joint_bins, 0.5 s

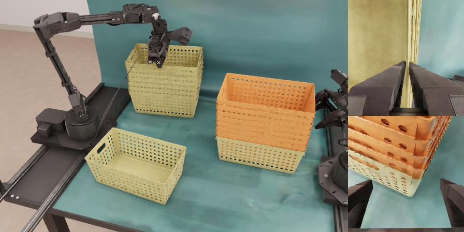R joints -95 -4 52 48 85 -146, 164 -331 133, -38 77 -52, 90 44 0, 68. L joints 33 -12 13 8 84 26, 203 223 246, 16 2 -99, -98 -12 -16, 2. Camera -789 -166 807, 75 26 -60, 30 -95 -4

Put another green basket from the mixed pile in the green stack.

128 128 128 128 128 128 251 128 128 128 128 128 129 96
